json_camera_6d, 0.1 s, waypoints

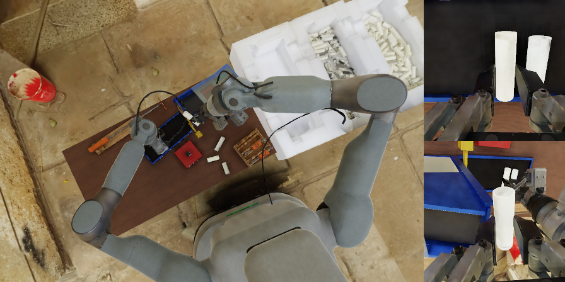R -72 -85 1052, -51 17 84, -53 70 -47, 19. L -251 -6 1306, 0 9 100, -76 65 -6, 21. Camera 1493, 0 -9 -100
{"right": {"position": [-0.072, -0.085, 1.052], "rotation": [0.671, 0.692, 0.268, -0.534, 0.701, -0.473], "gripper": 0.019}, "left": {"position": [-0.251, -0.006, 1.306], "rotation": [0.652, 0.756, -0.064, -0.758, 0.649, -0.060], "gripper": 0.021}}

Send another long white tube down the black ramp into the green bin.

{"right": {"position": [-0.079, -0.143, 1.082], "rotation": [0.601, 0.764, 0.237, -0.599, 0.626, -0.499], "gripper": 0.000}, "left": {"position": [-0.249, -0.005, 1.307], "rotation": [0.648, 0.759, -0.067, -0.762, 0.645, -0.061], "gripper": 0.000}}
